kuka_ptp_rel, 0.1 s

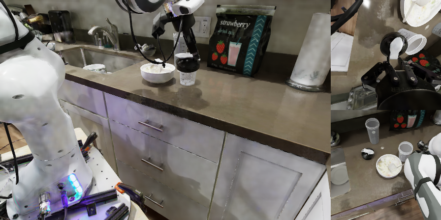R joints -27 -23 27 -145 11 153 37, 535 -7 168, 47 -9 -88, 62 74 26, 36. Camera -23 -498 352, 55 66 -51, 77 -64 0

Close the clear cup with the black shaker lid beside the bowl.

PTP_REL {A1 -0.89, A2 -0.10, A3 1.09, A4 0.38, A5 0.13, A6 -0.23, A7 3.24}
GRIP(0.2)
